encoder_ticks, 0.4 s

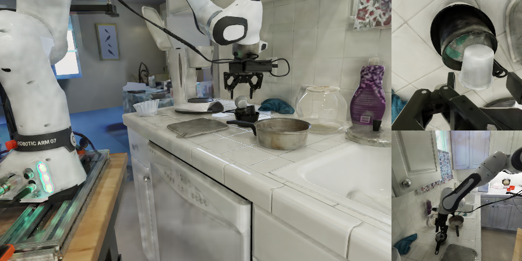R joints -2 26 29 -114 12 148 -66, 574 328 109, 4 38 -93, -99 17 3, 68. Camera 277 -643 274, 11 95 -28, 99 -13 -5
2024,2343,2379,752,2189,3730,1298,68

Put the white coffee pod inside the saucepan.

2053,2357,2353,746,2161,3763,1333,68
